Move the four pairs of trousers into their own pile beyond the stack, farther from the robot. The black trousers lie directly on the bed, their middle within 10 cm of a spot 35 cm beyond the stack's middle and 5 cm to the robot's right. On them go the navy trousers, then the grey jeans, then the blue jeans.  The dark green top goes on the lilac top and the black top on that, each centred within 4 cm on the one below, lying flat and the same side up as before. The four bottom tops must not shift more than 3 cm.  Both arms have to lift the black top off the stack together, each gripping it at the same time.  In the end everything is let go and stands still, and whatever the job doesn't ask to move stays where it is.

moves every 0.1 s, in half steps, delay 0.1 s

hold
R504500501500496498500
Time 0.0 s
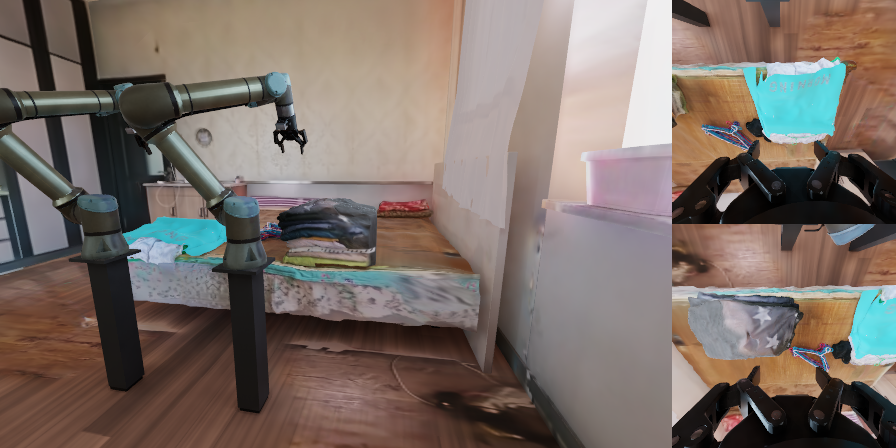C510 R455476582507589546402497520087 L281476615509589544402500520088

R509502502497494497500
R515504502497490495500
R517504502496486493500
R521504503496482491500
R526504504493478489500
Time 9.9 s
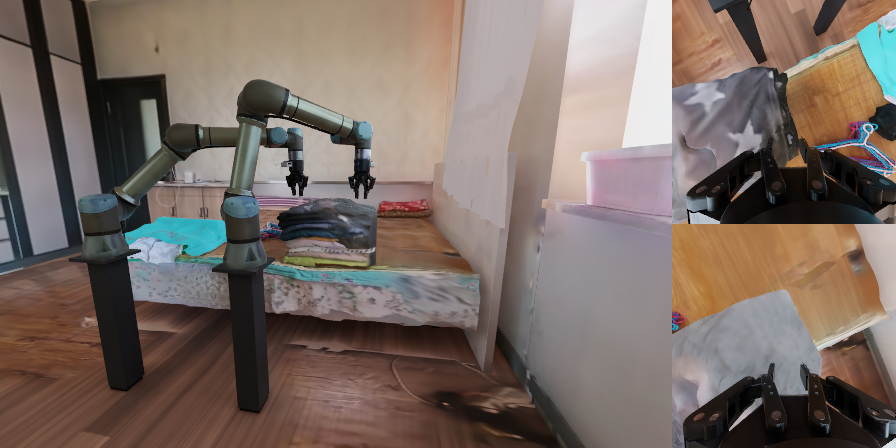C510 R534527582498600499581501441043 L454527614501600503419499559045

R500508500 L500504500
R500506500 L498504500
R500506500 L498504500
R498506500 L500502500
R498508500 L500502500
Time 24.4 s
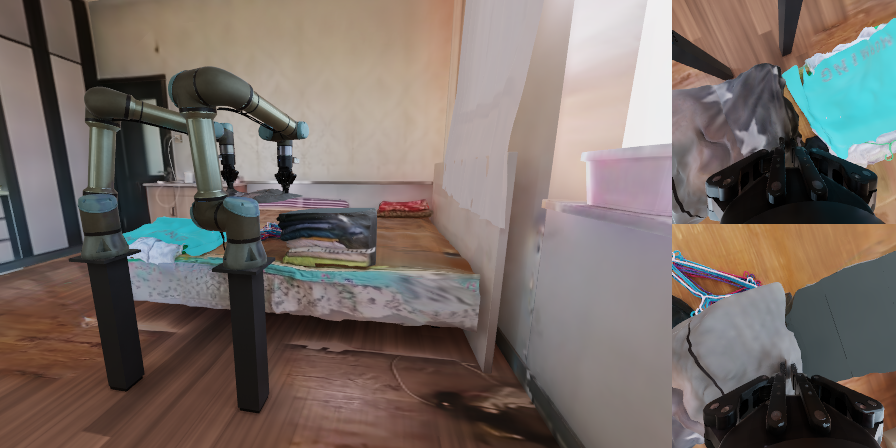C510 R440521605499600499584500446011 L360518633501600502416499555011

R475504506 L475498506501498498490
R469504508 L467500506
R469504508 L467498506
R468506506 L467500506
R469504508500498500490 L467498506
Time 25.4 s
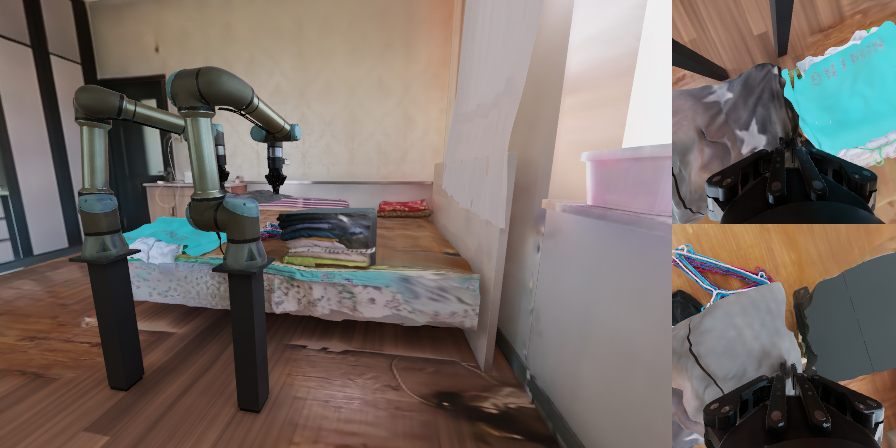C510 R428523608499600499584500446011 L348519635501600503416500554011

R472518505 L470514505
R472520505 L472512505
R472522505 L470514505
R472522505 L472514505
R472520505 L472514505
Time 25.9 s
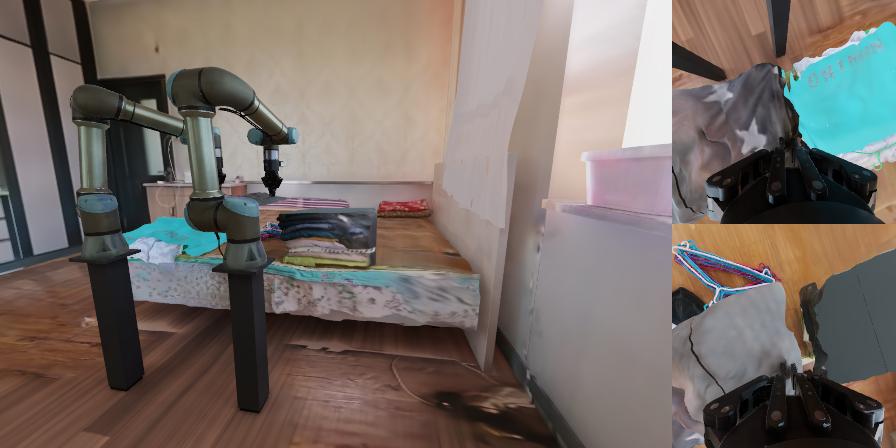C510 R422527610499600499584500446011 L342523636501600503415500553011

R472518505 L472512505
R480524503498498500490 L478518503
R486530503 L484522504
R490534502 L488526503
R488534501 L488528503
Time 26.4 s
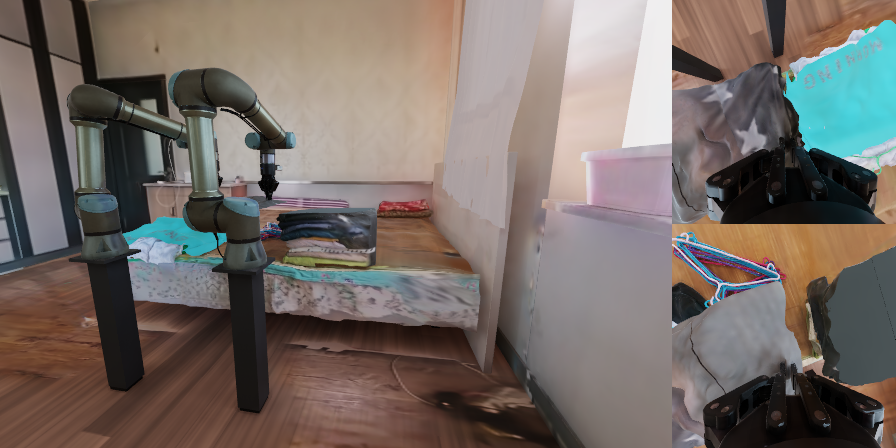C510 R417532611499600499585500447011 L338527637501600503415500553011

R487534499 L488530501
R488534501 L490530502
R488534501 L488530503
R488532501 L488528503
R492532500 L492528500
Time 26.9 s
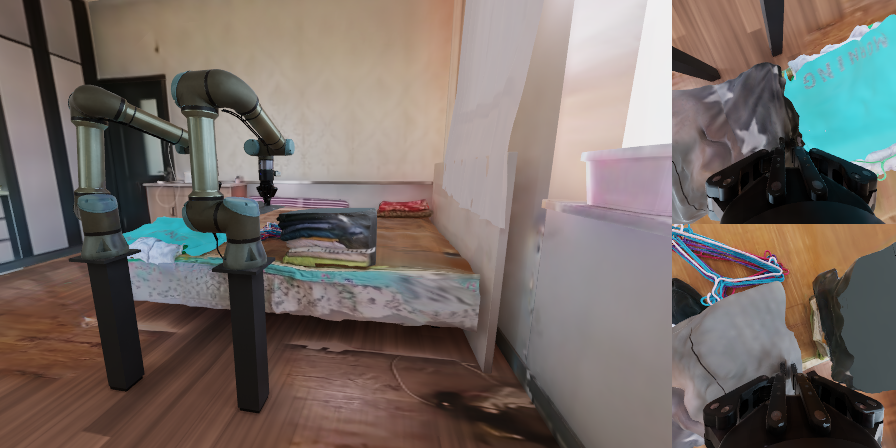C510 R415540611499600499585500447011 L335535638501600503415500553011

R496534499 L496530501
R500536498 L500532500
R500536498 L500532500
R500534498 L498530500
R500534498 L498530500
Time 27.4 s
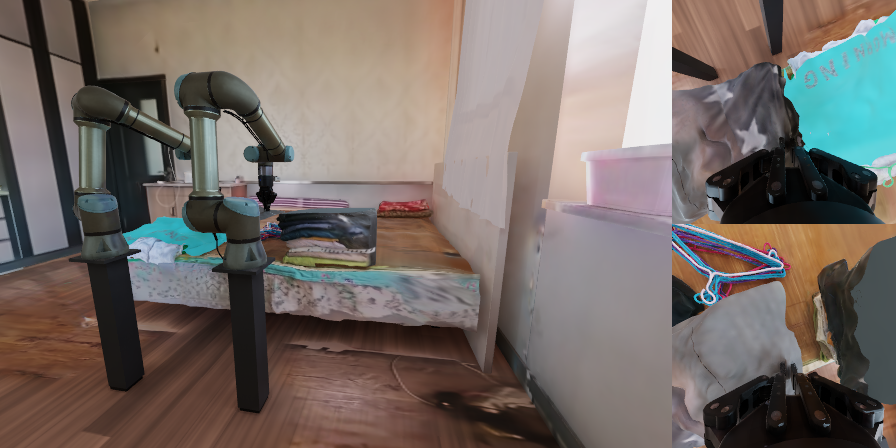C510 R414546612499600499585500447011 L335541638501600503415500553011

R500534498 L498530500
R498536499 L500532500
R498524499 L500520500
R500524498 L500520500
R500528498 L500522500
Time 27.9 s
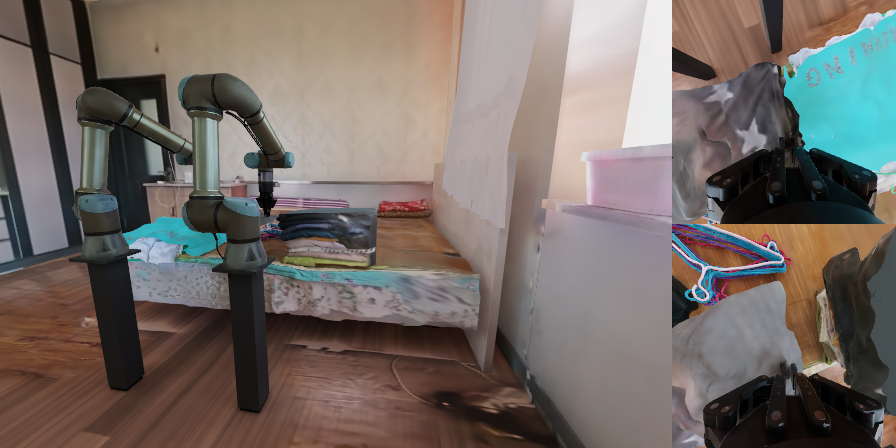C510 R414552612499600499585500447011 L335547638501600503415500553011

R500536498 L498532500
R500536498 L500532500
R500534498 L500532500
R500534498 L500530498
R500534498 L500530498
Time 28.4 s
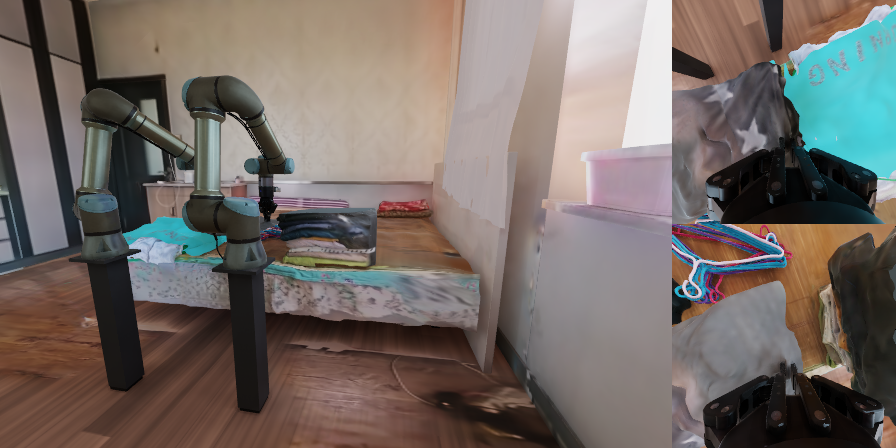C510 R414560612499600499585500447011 L335554638501600503415500553011

R500536498 L500530500
R500524498 L500522500
R499524496 L500520500
R499526496 L500524500
R500536498 L500532500
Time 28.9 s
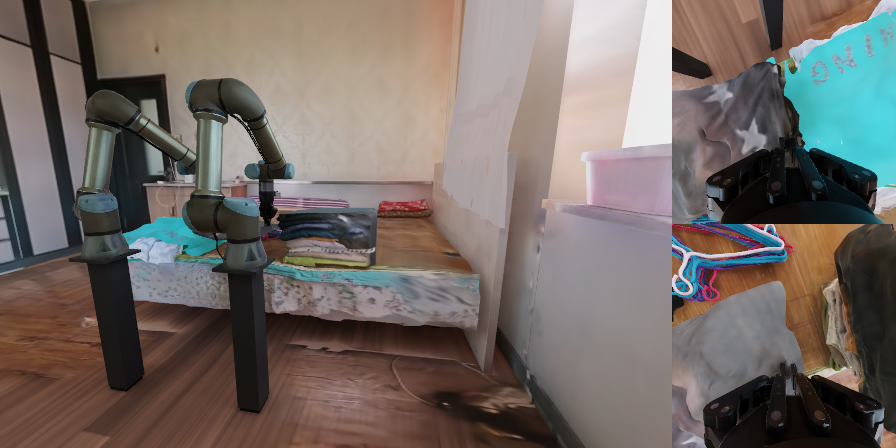C510 R414566612499600499585500447011 L335560638501600503415500553011

R500536498 L500532500
R500536498 L500530498
R500534498 L500530498
R500534498 L500530500
R500534498 L500530500
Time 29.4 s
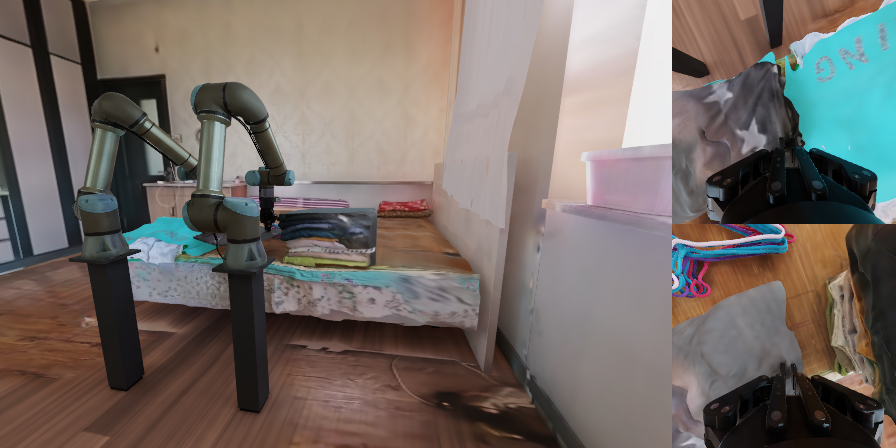C510 R414574612499600499585500447011 L335567638501600503415500553011

R499524496 L500520500
R501522496 L498518500
R501522498 L498518500
R501526498 L498522500
R501524498 L498520500
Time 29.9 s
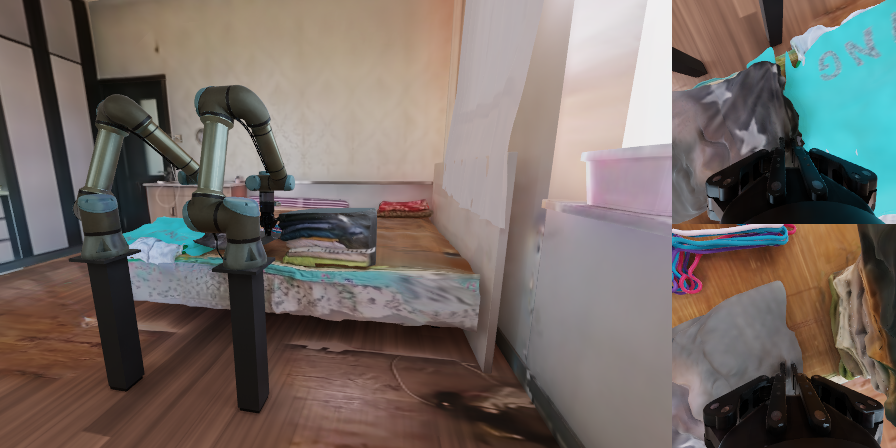C510 R414579612499600499585500447011 L335572638501600503415500553011

R501522496 L498520500
R501520496 L496518501
R501518498 L496514501
R501516498 L496512501
R501514498 L498512500
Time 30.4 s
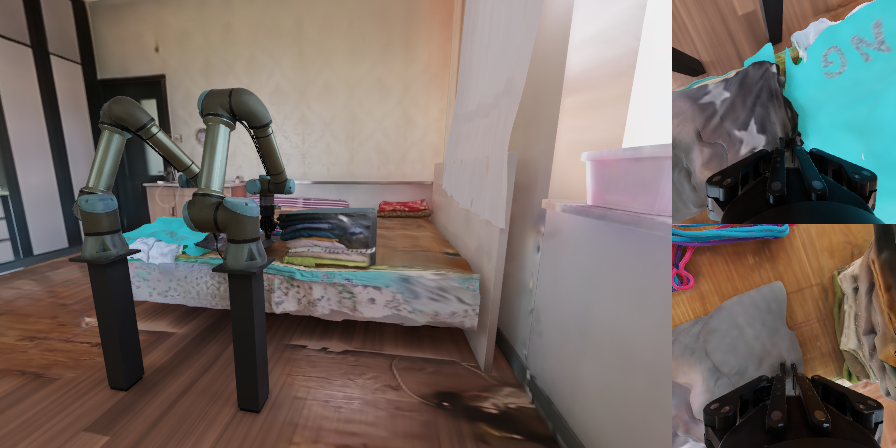C510 R414583612499600499585500447011 L334576638502600503415500553011

R501514496 L496512501
R503512497 L496510501
R503512497 L496508501
R503510497 L496508501
R501510498 L496508499
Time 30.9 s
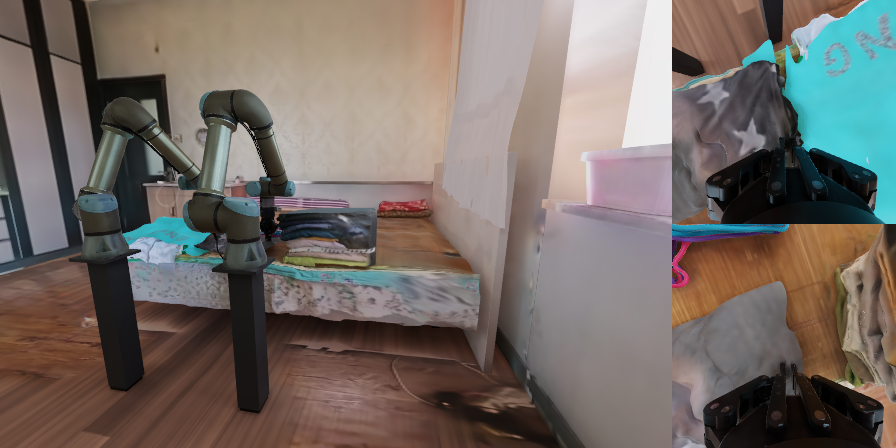C510 R415585612499600499585500447011 L334578638502600503416500554011

R501510496 L496508499
R501510498 L496506501
R501508498 L496506501
R503508497 L496506501
R503506497 L496504501
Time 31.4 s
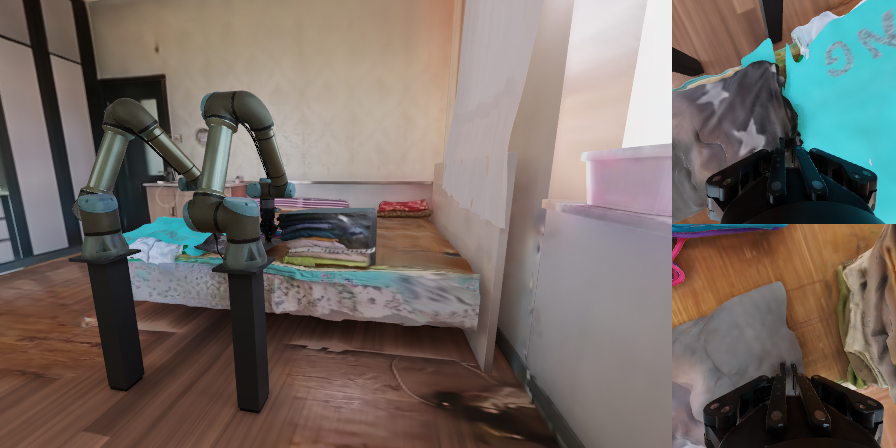C510 R415586612499600499585500447011 L334580638502600503416500553011

R503508497 L496506501
R501508496 L496506501
R501508496 L496506501
R501508496 L496504501
R501508498 L496506501
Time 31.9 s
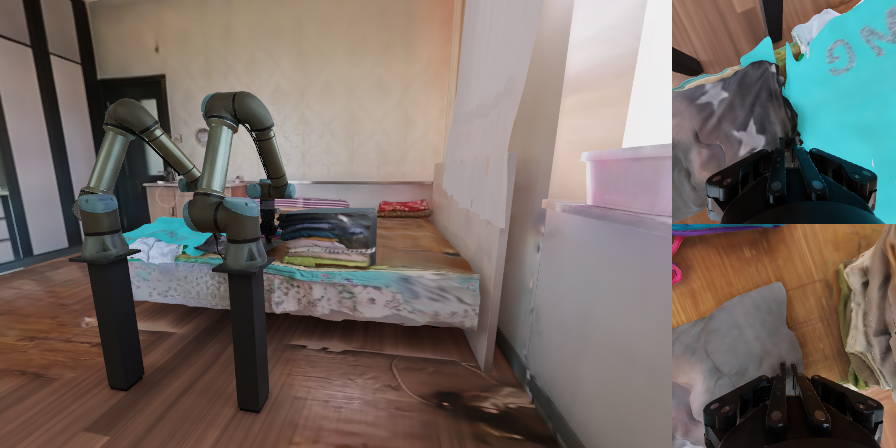C510 R415588611499600499585500447011 L334581638502600503416500554011

R503508497 L496506501
R503506497 L496504501
R501504498 L496500501
R501504496 L496500501
R501502496
R501502496
R501502498
hold
R501502498
R501500498500500500515 L496498501500498500516
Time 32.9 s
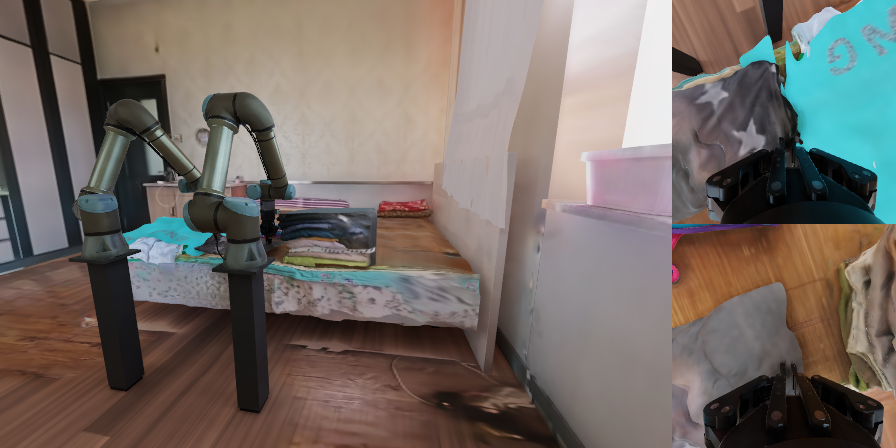C510 R415588611499600499585500447011 L334581638502600503415500553011

R501496498500500500515 L496494501500498500516
R501452498500500500533 L496456501500498500529
R500406498502500500523 L500418500500498500518
R500374502505502497518 L500392502500488500518
R500376502507504496505 L500394500498480500506
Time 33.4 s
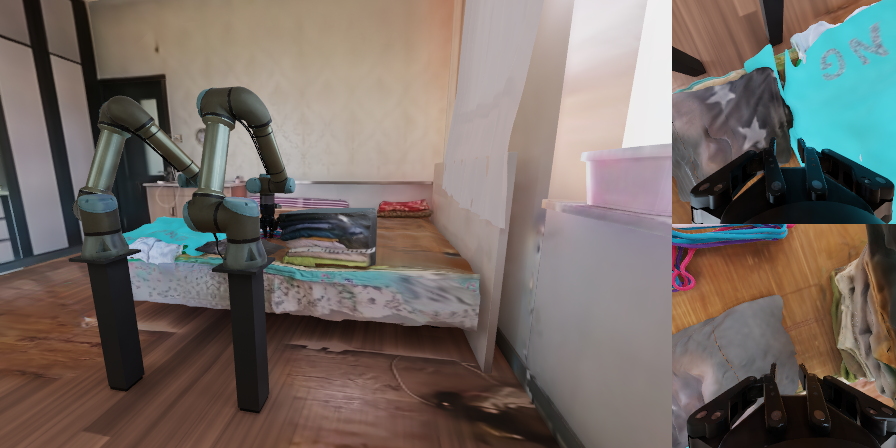C510 R415575611500600500585500447043 L334570638501600502414500551040

R512380499507504494500 L508396498498476500505
R523382494507504496500 L516396496496476501500
R548392488505504497500 L537404491498478500500
R566400483505504497500 L552410487498478500500
R578406481505504497500 L564418484498480500500
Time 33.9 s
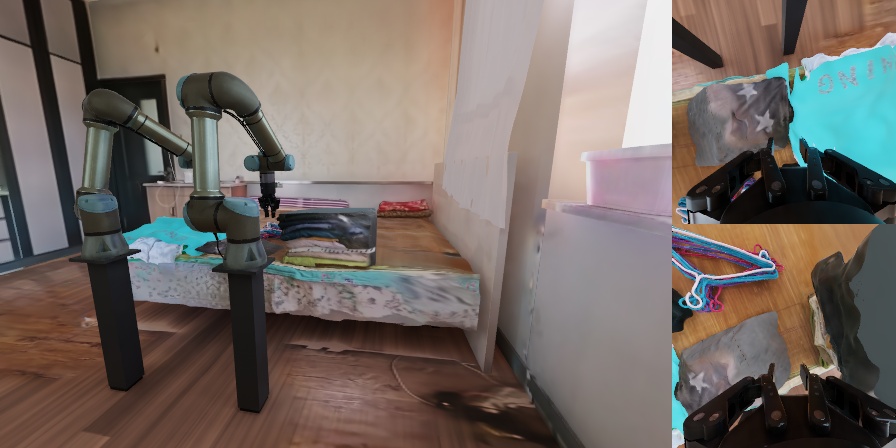C510 R424547609503600505583500444043 L340546636500600500405500532045

R580408480507504496500 L566418483498480500500
R550440487 L542448487498488500500
R521476495 L519476493
hold
hold
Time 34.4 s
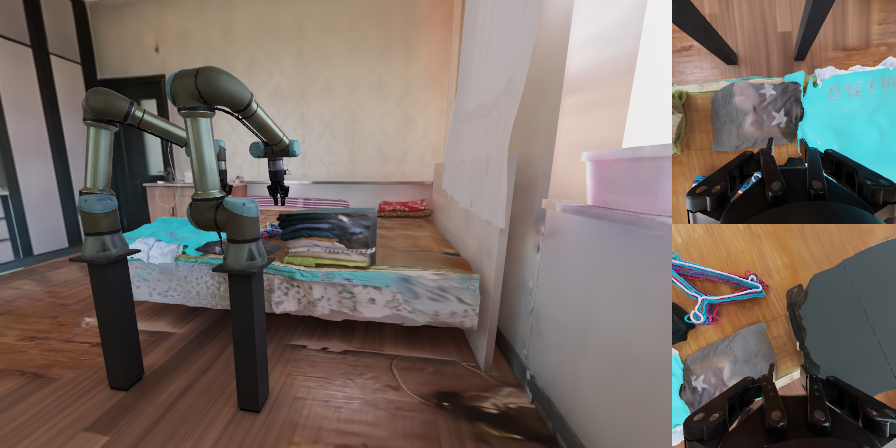C510 R432538606505600507582500443043 L347538634499600499403500526045

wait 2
R513498503
R554494511
R612488519
R671482517498500500500
R720478505
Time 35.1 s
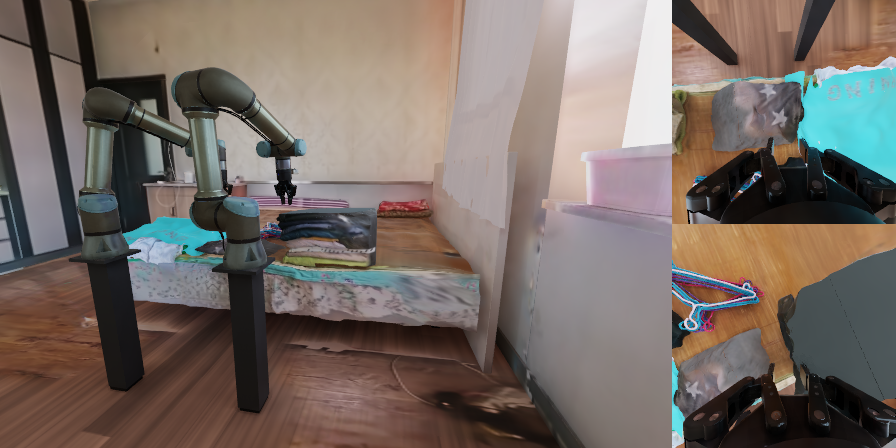C510 R450536609505600507582500443043 L347538634499600499403500526045

R758476483
R777478453
R781478421
R768482393
R741484377
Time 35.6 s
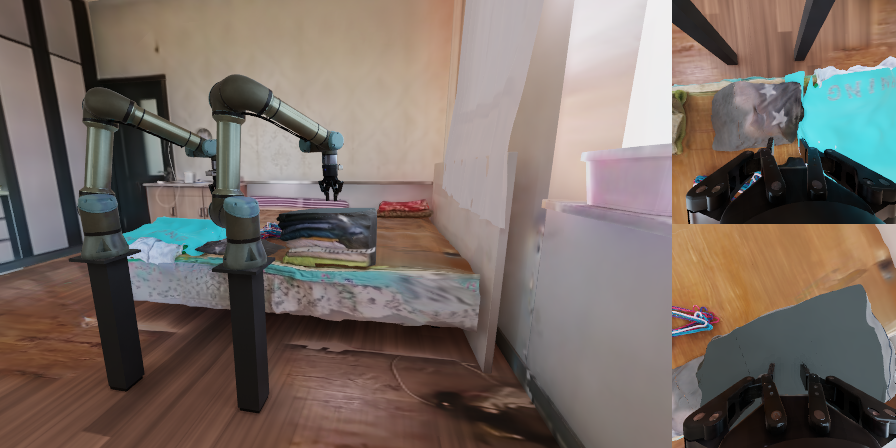C510 R517530594505600507582500443043 L347538634499600499403500526045

R700488376
R652490392
R593496427
R540498469
R509500494
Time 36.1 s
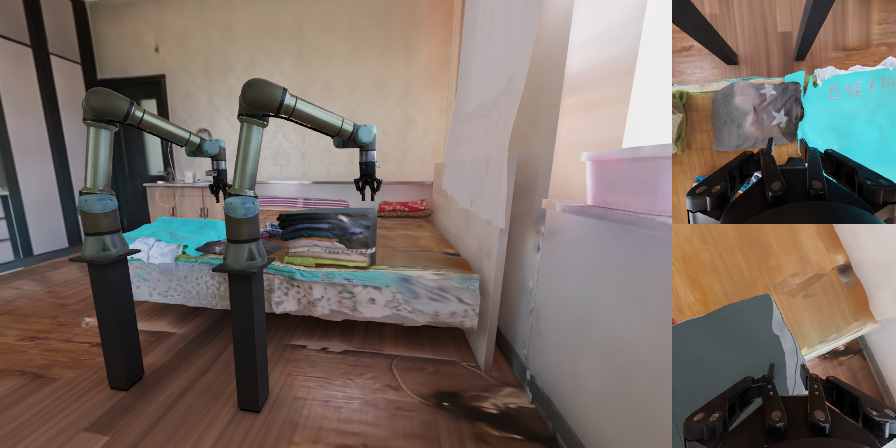C510 R543529576504600507582500443043 L347538634499600499403500526045

hold
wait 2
L515498502
L557492506
L619488507
L677486499
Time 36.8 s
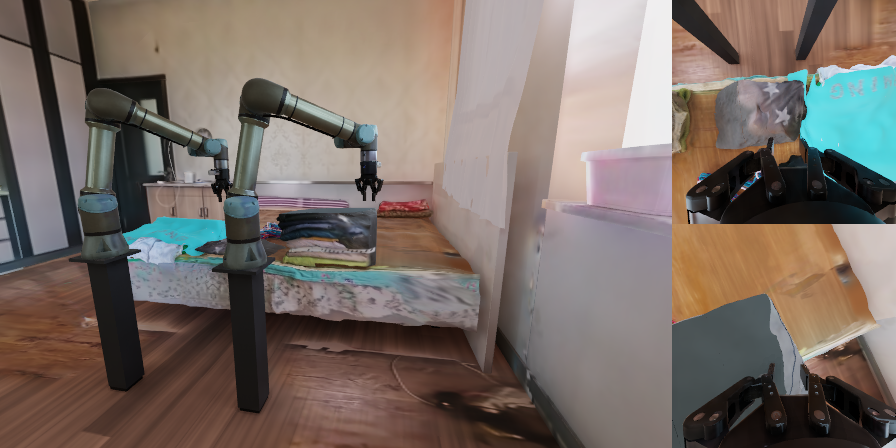C510 R543528576504600507582500443043 L361536635500600499403500526045

L721486484
L748488462
L759496439
L753504416
L731512403
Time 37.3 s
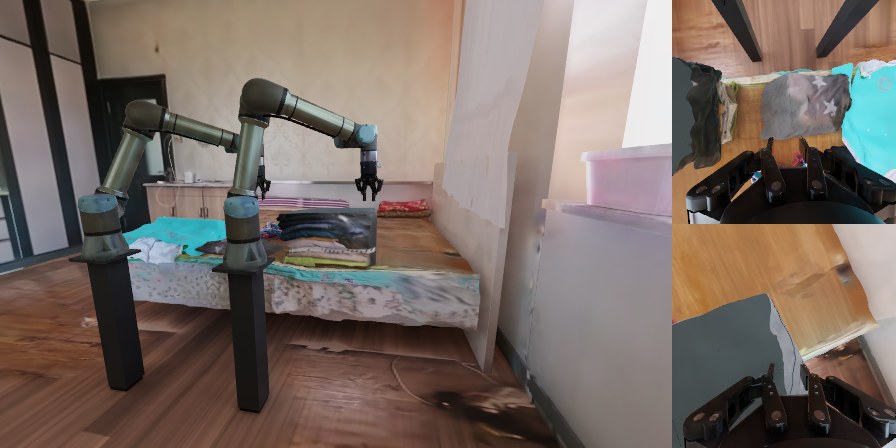C510 R543529576504600507582500443043 L417533623500600499403500526045

L695516399
L647516412
L592514438
L538510472
L508506492
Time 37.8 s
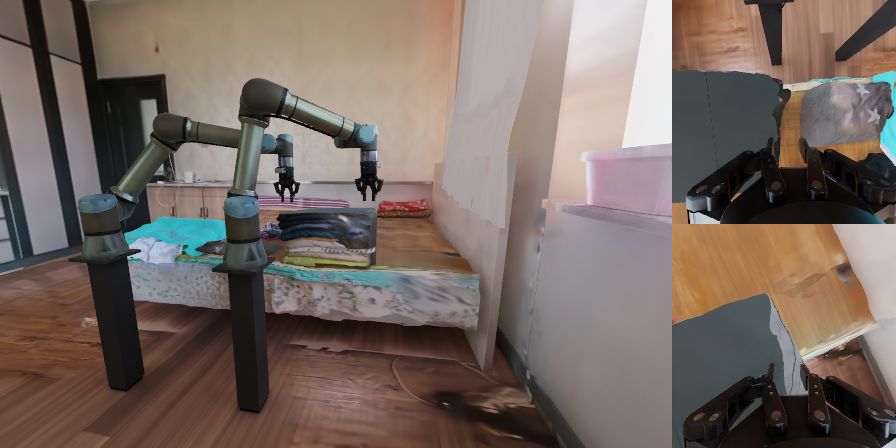C510 R543529576504600507582500443043 L443535609500600499403500526045

L500504498
L500504498
L501504498
L501504498
L500504498
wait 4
R500502498 L500502502
R500504498 L500504502
R500506498 L500506502500502500500
R500506498 L500506502
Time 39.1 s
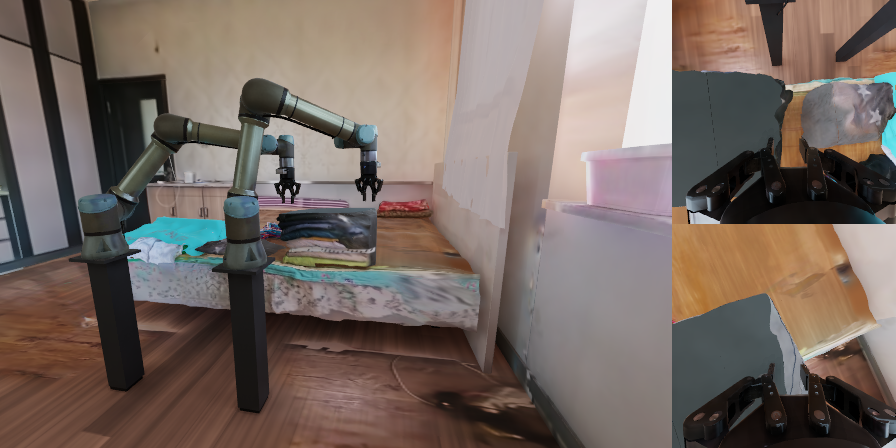C510 R543529576504600507582500443043 L443536609499600499403500526045

R499506496 L499506502
R499506496500502500500 L499506502
R499506496 L499506504
R500506498 L499506504500502500500
R499506496 L499506504
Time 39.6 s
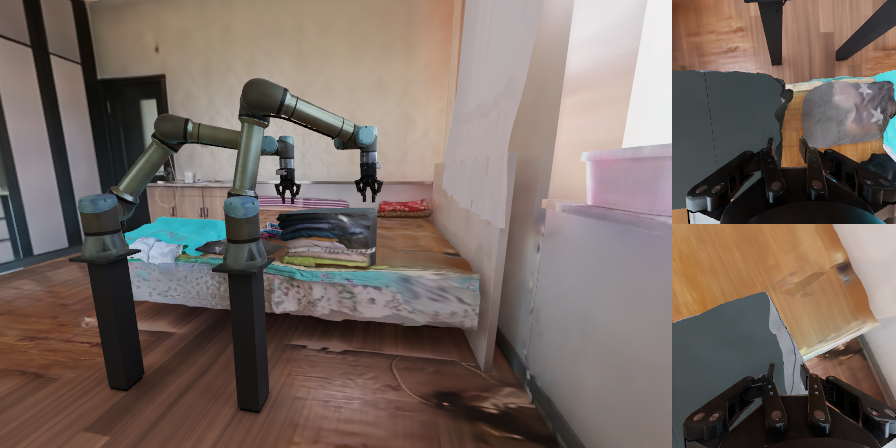C510 R543530576504600507582500442043 L443537609499600499404500527045

R499506496 L499506502
R497506497500502500500 L499506504
R500504498 L499506504
R499506496 L499506504500502500500
R499504496 L499504504
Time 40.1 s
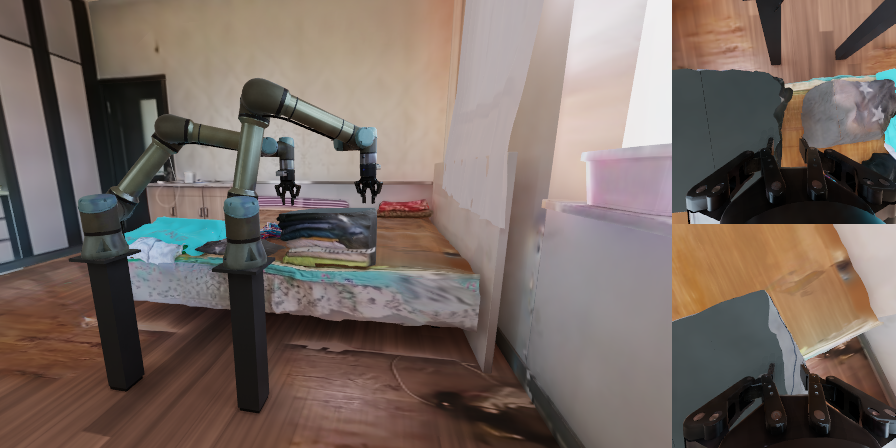C510 R542531575505600507581500441043 L443538610499600499404500528045

R499506496500502500500 L499506504
R500504498 L499506504
R499504496 L499506502
R499506496 L499506502500502500500
R499506496 L499506502
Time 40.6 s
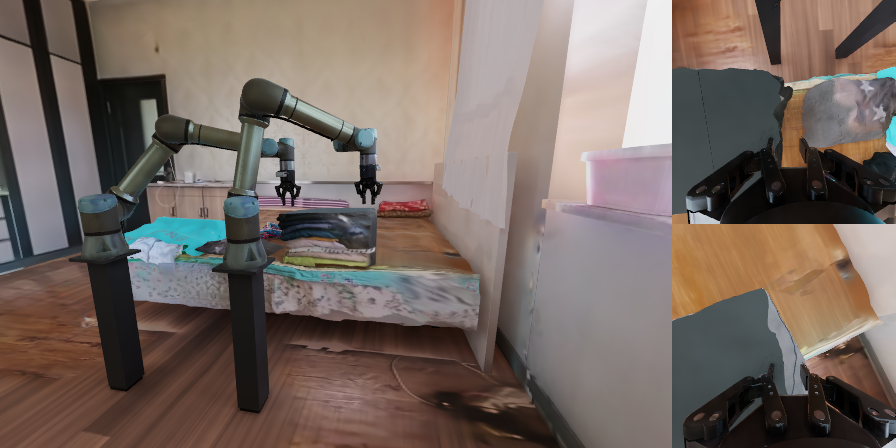C510 R542533575504600507581500441043 L443539610499600499404500528045

R500504498500502500500 L499506504
R499506496 L497506505
R499506496 L497506505
R499506496 L499506502500502500500
R499504496 L499504502
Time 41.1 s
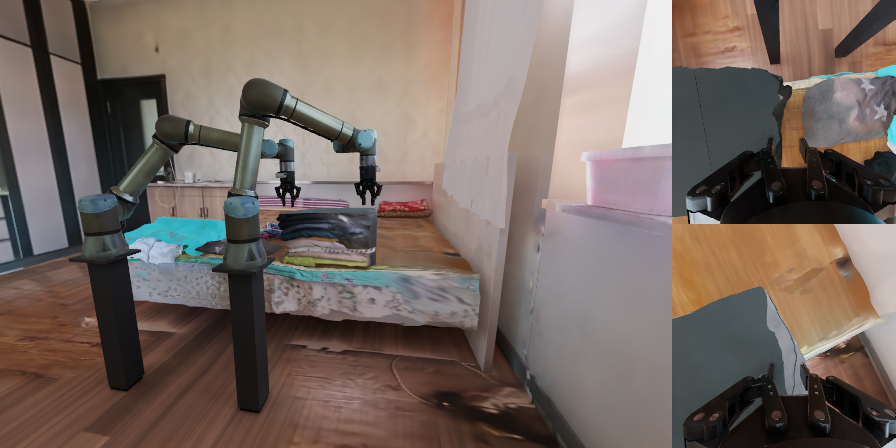C510 R542534575505600507580500440043 L443541610500600499404500529045

R500504498 L499506502
R500506498 L499506502
R500506500 L499506502
R500508500 L499506502
R500508500 L499506502
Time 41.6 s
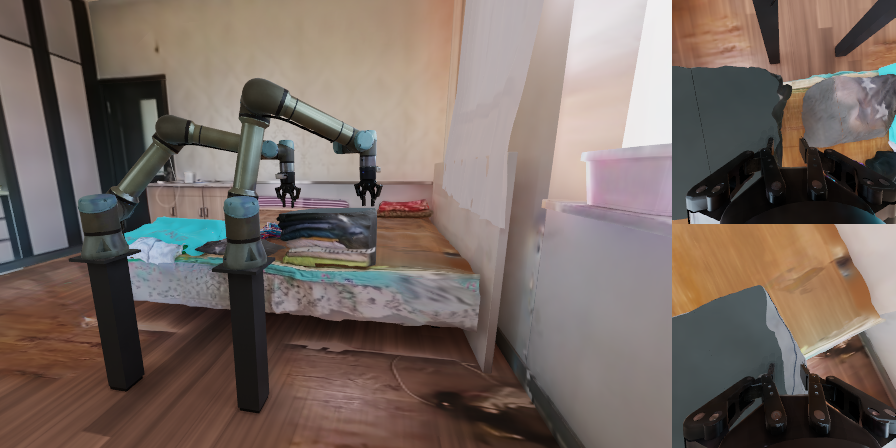C510 R542534574505600507580500440043 L443542610500600499405500530045

R500508498 L499506502
R498508499 L499506502
R500506500 L499506502
R500506500 L499508502
R500506500 L498506500
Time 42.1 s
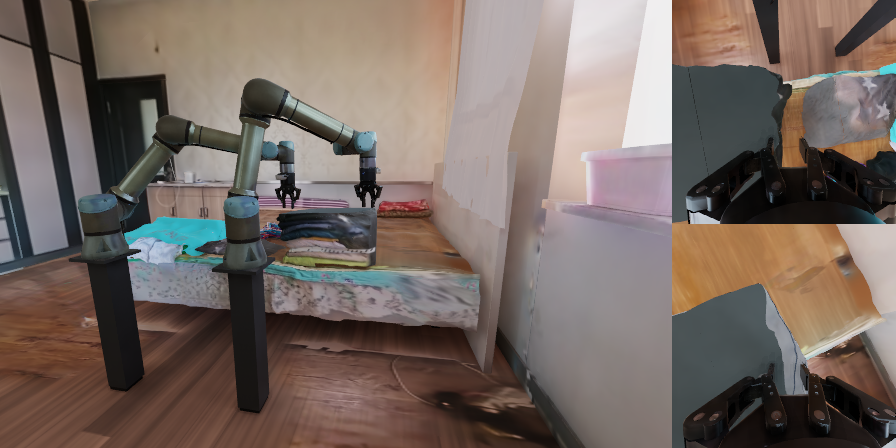C510 R542536574504600507580501440043 L443543611500600499405500530045

R500506500 L498506500
R500508500 L498506500
R500508500 L500506502
R500508500 L500506502
R498508500 L500506502
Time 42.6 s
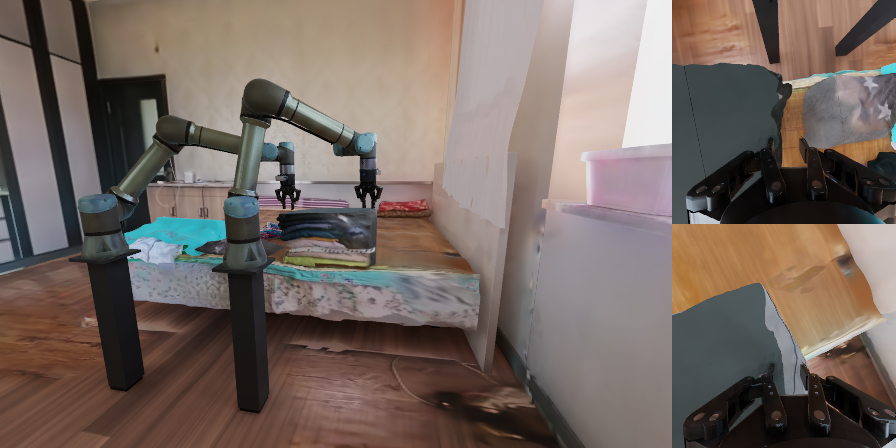C510 R542537575505600507580500440043 L443544610499600499405500530045

R498506500 L500504502
R498506500 L498506500
R500506500 L498506500
R500508500 L498506500
R500506498 L500504502
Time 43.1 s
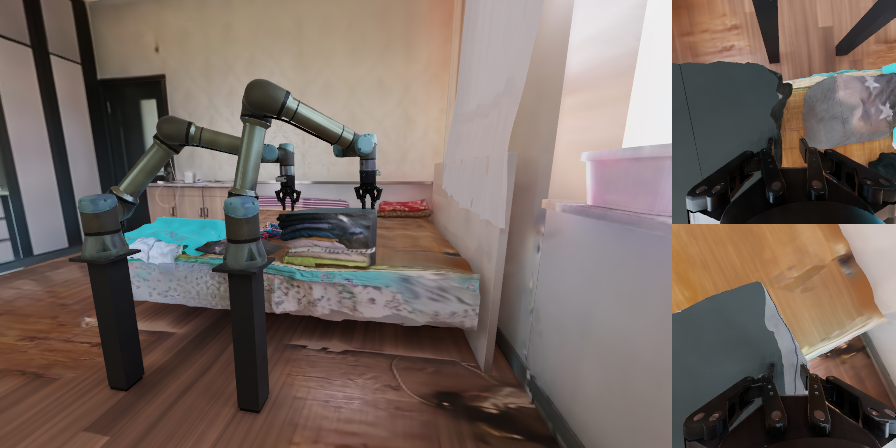C510 R542538575505600507580500440043 L443545610500600499405500530045

R500506498 L500506500
R500506498 L498506500
R500506500 L498504500
R500508500 L499504502
R500508500 L500504502
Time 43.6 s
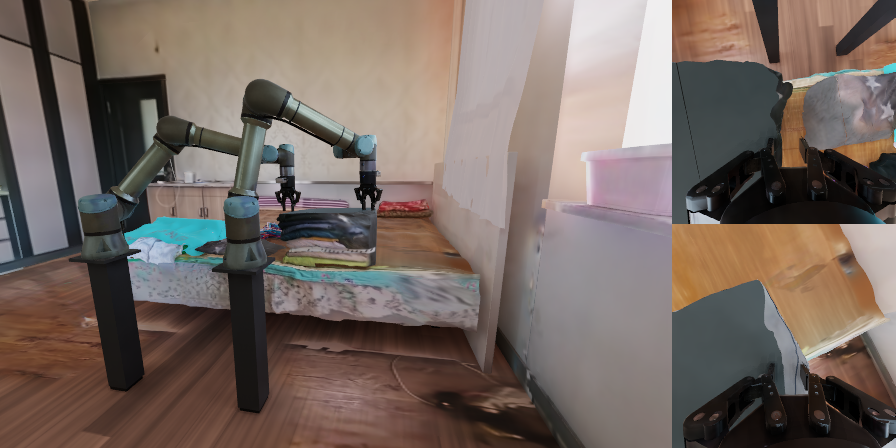C510 R542539575505600507580500440043 L442546610500600499405500530045

R500506498 L500504502
R500506498 L498506500
R500506500 L498508500
R500500500 L500500500
R500500500 L500500500
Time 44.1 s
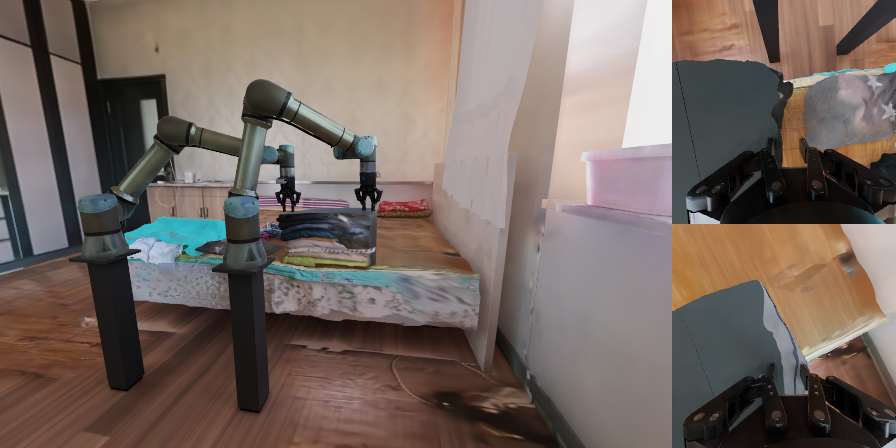C510 R542540575505600507580500440043 L443547611500600499405500530045

L500498500
hold
hold
R500502500
R500504500
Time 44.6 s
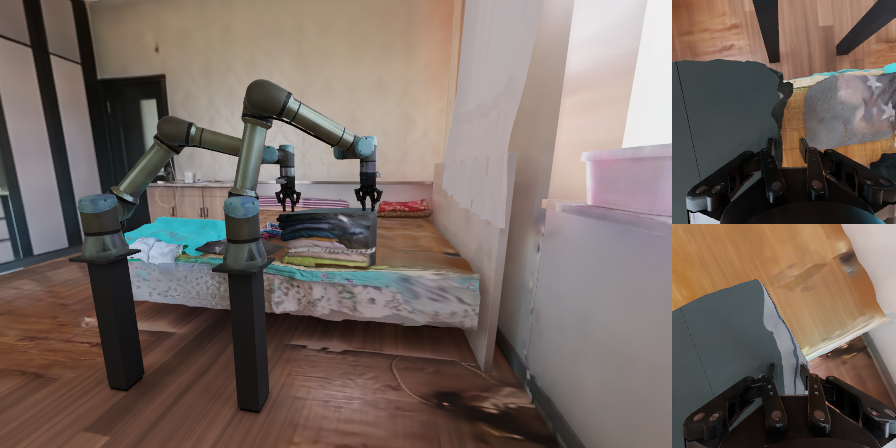C510 R542540575504600507580500440043 L443547611500600499405500530045

R500506500
R500506498
R500500500
hold
hold
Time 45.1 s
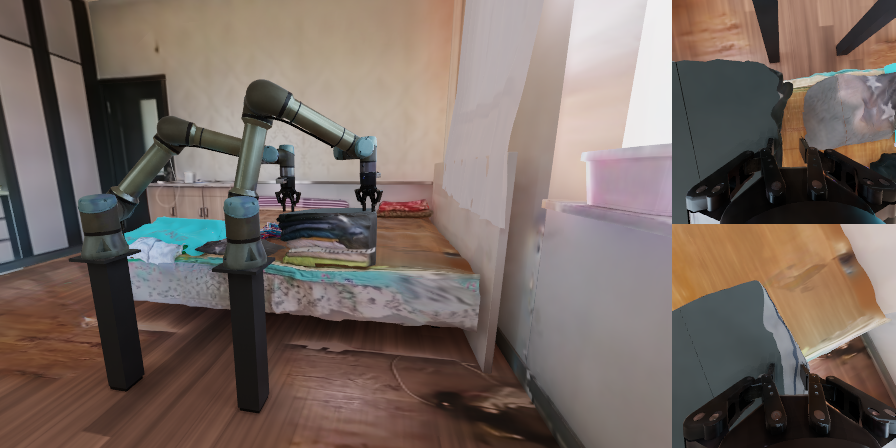C510 R543540575505600507580500440043 L443547610500600499405500530045

hold
hold
hold
hold
hold
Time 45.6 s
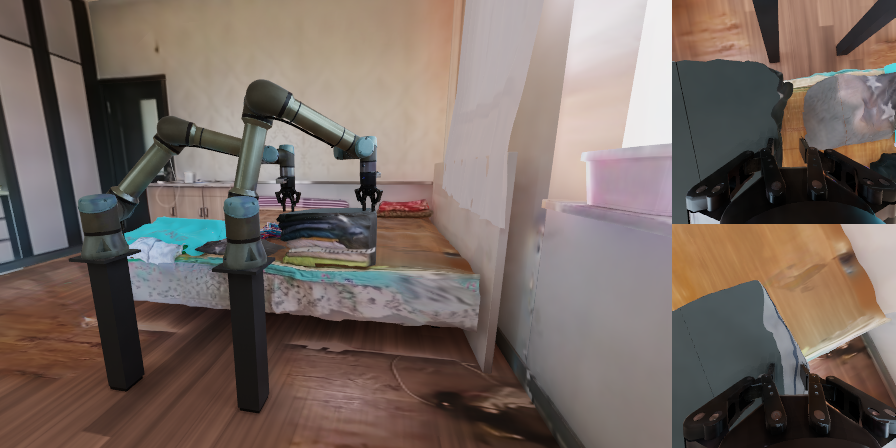C510 R543540575505600507580500440043 L443547611500600499405500530045

hold
hold
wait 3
R500496498500500500460 L498498500500500500460
R497492497500502500460 L498494500500500500460
R497492497500502500460 L498494500500500500460
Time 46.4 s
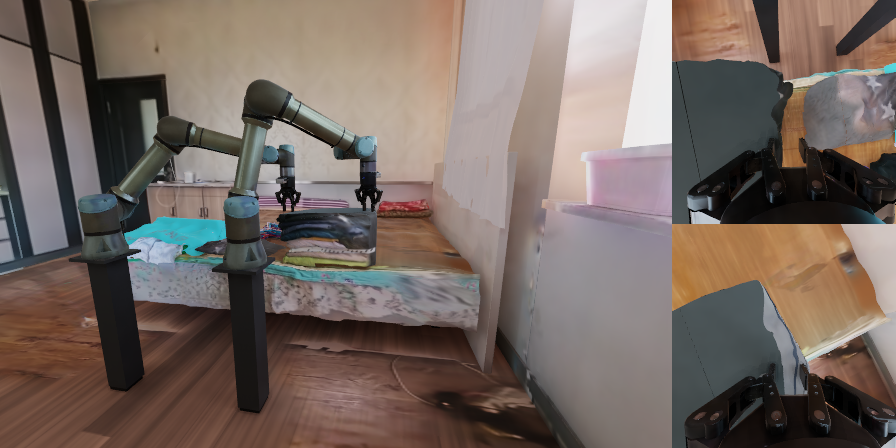C510 R542540575504600507580501440018 L442547610499600499405500530018

R500494498500502500475 L499494502500500500475
R500498498500500500489 L499494502502500500490
R500498500502500500489 L500496502502500500490
R500498500501500498489 L498496500502500500490
L500496500
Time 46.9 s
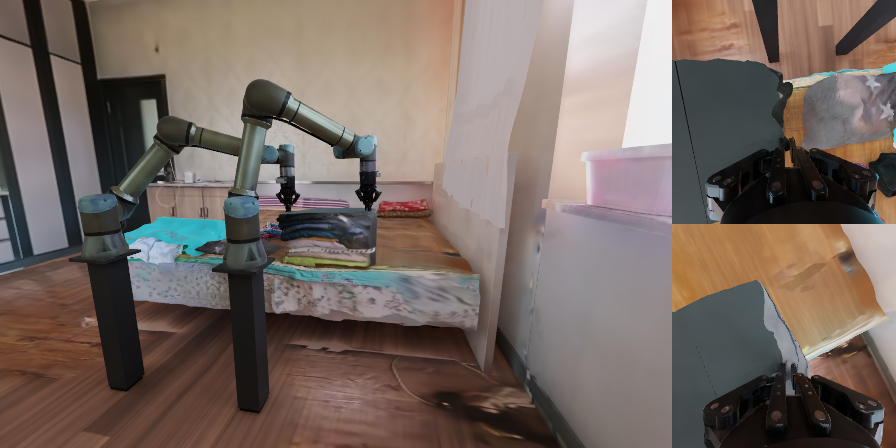C510 R542540575504600507579501439011 L442547611499600499405499530010

hold
hold
hold
R496472501 L504464499
R492444502 L508428498
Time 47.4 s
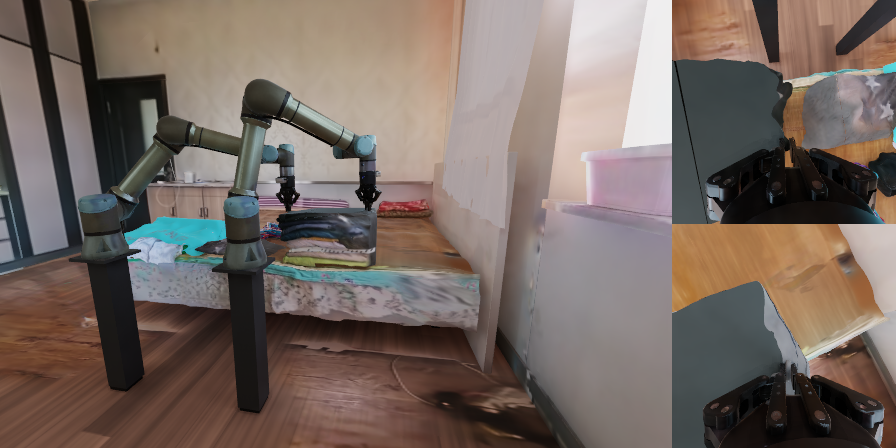C510 R542537575505600507579500439011 L442543611499600500405499530010

R490422502 L511400495
R489424505 L513400495
R493452504 L507436496
R497480503 L504472499
hold
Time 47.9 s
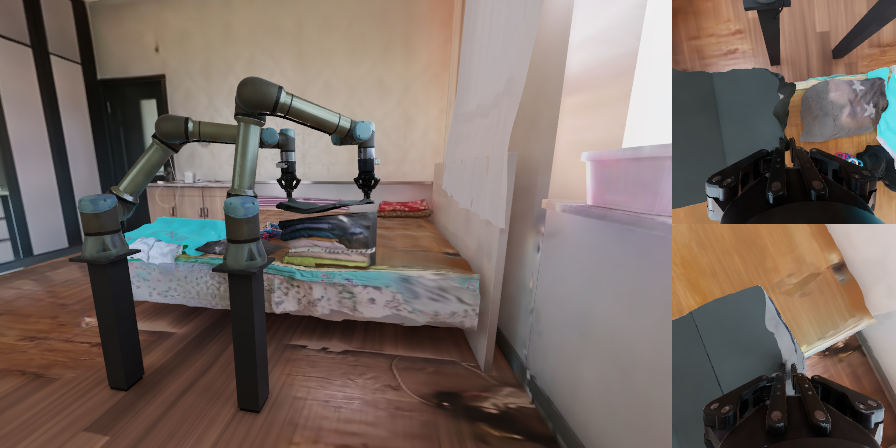C510 R540525575505600507579500439011 L444528610499600500405499530011

hold
hold
R487500505 L490500500
R477502508 L478500501
R467502508498498499490 L468498504
